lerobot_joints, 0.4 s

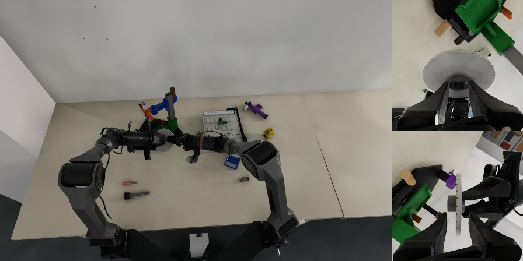R joints 30 122 -64 -53 -51 -92, 380 79 106, 33 91 -24, -40 37 84, 30. L joints -6 105 -59 -69 48 -30, 378 125 108, 29 -70 -65, 90 -4 44, 28. Camera -130 5 992, 53 -3 -85, -6 -100 0
{"right_j1.pos": 30.0, "right_j2.pos": 121.8, "right_j3.pos": -64.5, "right_j4.pos": -53.3, "right_j5.pos": -51.3, "right_j6.pos": -91.7, "right_grip.pos": 30, "left_j1.pos": -5.5, "left_j2.pos": 104.8, "left_j3.pos": -58.8, "left_j4.pos": -69.4, "left_j5.pos": 47.6, "left_j6.pos": -29.7, "left_grip.pos": 28}

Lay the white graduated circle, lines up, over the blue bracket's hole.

{"right_j1.pos": 30.3, "right_j2.pos": 122.2, "right_j3.pos": -64.6, "right_j4.pos": -53.1, "right_j5.pos": -51.1, "right_j6.pos": -91.0, "right_grip.pos": 30, "left_j1.pos": -5.5, "left_j2.pos": 104.8, "left_j3.pos": -58.8, "left_j4.pos": -69.4, "left_j5.pos": 47.6, "left_j6.pos": -29.7, "left_grip.pos": 0}
